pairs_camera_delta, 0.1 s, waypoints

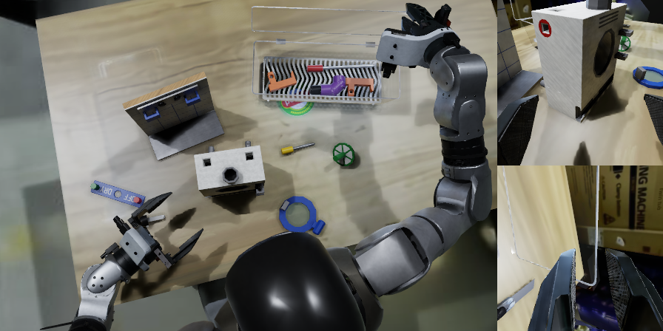R 265 -251 807, -22 -73 65, 3 -67 -74, 21. L -114 86 838, 74 -62 25, 67 73 -14, 80. Camera 931, 0 -17 -99

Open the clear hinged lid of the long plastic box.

R: position x=+0 y=-7 z=-6 rotation rx=+0.9 ry=-0.3 rz=+0.1 grip=+1 | L: position x=+0 y=+0 z=+0 rotation rx=-0.1 ry=+0.0 rz=+0.2 grip=+1
